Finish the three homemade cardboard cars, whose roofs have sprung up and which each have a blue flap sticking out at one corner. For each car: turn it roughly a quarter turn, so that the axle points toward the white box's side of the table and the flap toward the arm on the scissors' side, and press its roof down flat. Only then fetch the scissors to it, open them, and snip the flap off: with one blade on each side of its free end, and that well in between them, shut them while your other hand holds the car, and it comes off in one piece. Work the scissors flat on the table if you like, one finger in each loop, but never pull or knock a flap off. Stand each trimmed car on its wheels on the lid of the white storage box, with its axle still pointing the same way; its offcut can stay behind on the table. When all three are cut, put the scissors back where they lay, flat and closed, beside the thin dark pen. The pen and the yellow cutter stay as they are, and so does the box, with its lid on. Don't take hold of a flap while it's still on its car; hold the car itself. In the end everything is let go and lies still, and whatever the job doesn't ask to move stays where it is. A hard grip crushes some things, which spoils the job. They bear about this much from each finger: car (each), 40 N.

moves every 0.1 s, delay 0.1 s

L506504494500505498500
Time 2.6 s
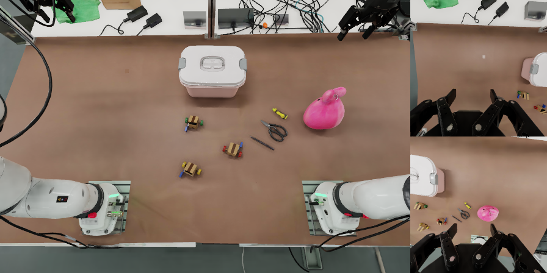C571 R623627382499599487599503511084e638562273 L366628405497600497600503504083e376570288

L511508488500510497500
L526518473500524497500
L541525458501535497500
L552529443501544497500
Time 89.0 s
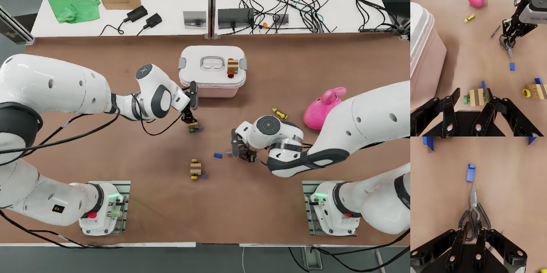C571 R548726308500600500498500600026e613569280 L485709349543590499501498400067e398573288

L486520497
L487512498
L487506499
L488503500
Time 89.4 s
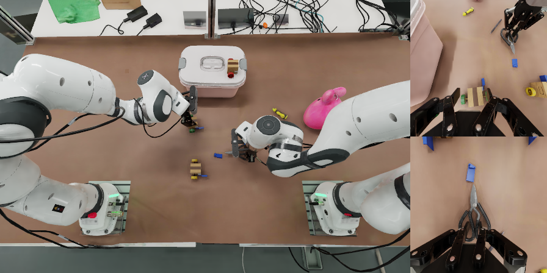C571 R548726308500600500498500600026e613569280 L484714348542591498501498400067e399575291

L488502499
L488502499
L489503498
L489503496
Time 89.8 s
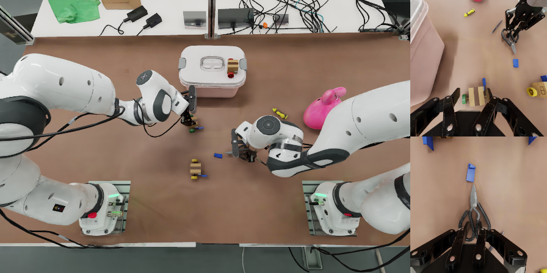C571 R548726308500600500498500600026e613569280 L483714349543590500501499400067e399575291

L492502496
L495500497
L498498498
L499497499
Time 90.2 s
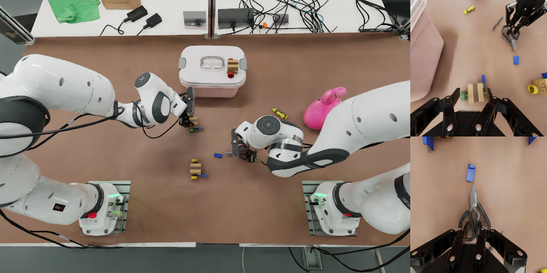C571 R548726308500600500498500600026e613569280 L481716348542591500502499400067e399575292

L499496500
L499496500
L499496500
L499497500
L499498499
L499499498
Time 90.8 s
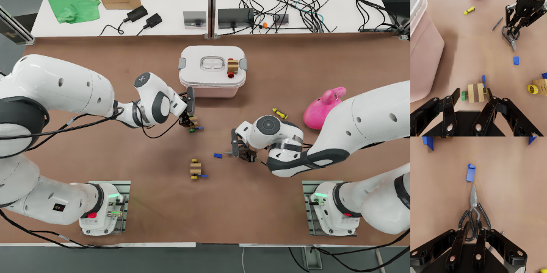C571 R548726308500600500498500600026e613569280 L481715349543591501502500400067e398575291

hold
hold
hold
hold
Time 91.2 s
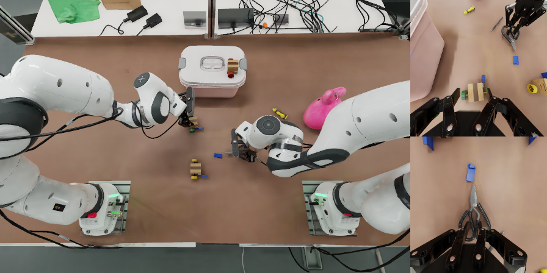C571 R548726308500600500498500600026e614569280 L480715348542591501502500400067e398575291

hold
R500497501 L502503499500496500500
R499494502 L503507498500492500500
R493489513500499500490 L503514497500490500500
R486486523500498500490 L504520497501489501500
R477488540500495499490 L505521498501492501500
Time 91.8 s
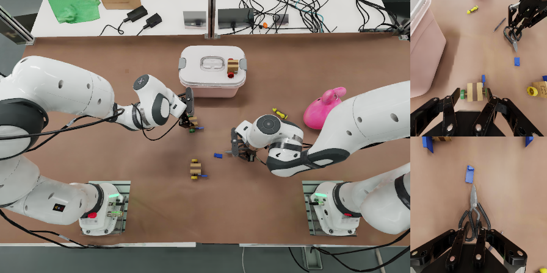C571 R547725310499600500499500600026e614569280 L480716348542591503508500400067e399575291

R470492552499494499490 L506521500500495500500
R465499560498493499490 L507518502500497500500
R462507564497493499490 L507516504
R461519564496492498490 L507513505
